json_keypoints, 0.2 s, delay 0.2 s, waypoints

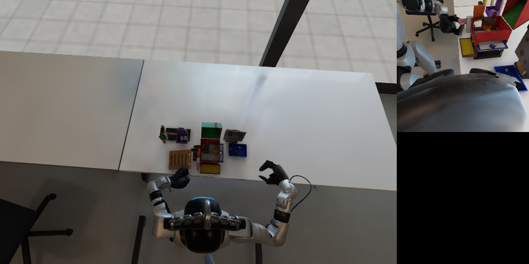R 236 -278 184, 11 86 -49, 99 -14 -2, 21, tips -29 67 133, -28 92 125, -56 38 53. L 281 81 71, 79 -49 37, 14 -43 -89, 4, tips 27 78 124, 27 89 121, 58 42 50. Camera 26 15 1137, 40 1 -92, 3 -100 0
{"right": {"points": [222.7, -381.2, 243.5, 215.9, -274.7, 184.7, 256.9, -280.6, 183.9], "thumb": [-29.3, 67.3, 133.4], "index": [-27.6, 92.4, 125.0], "middle": [-56.1, 38.5, 53.1]}, "left": {"points": [186.1, 140.0, 27.6, 282.6, 75.7, 60.6, 279.1, 86.2, 82.2], "thumb": [27.4, 77.7, 124.5], "index": [26.9, 88.8, 121.1], "middle": [58.3, 42.5, 50.4]}}

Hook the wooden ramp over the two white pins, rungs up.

{"right": {"points": [223.1, -381.8, 244.2, 213.0, -275.0, 185.4, 260.2, -281.6, 184.6], "thumb": [-29.2, 68.2, 133.2], "index": [-27.3, 91.5, 124.7], "middle": [-56.1, 38.5, 53.0]}, "left": {"points": [209.0, 137.4, 34.5, 306.0, 71.7, 62.3, 304.1, 79.7, 80.5], "thumb": [27.5, 76.9, 124.8], "index": [27.2, 89.6, 121.5]}}
